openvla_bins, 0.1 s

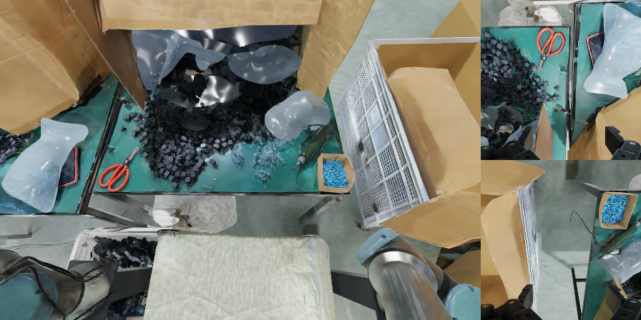R 522 -104 400, 3 -3 100, -100 0 3, 88. L -547 -116 431, 4 -7 100, -100 0 4, 87. Camera 742, -4 -42 -91

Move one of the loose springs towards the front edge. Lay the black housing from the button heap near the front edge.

128 128 128 128 128 128 255 135 119 135 125 128 128 255
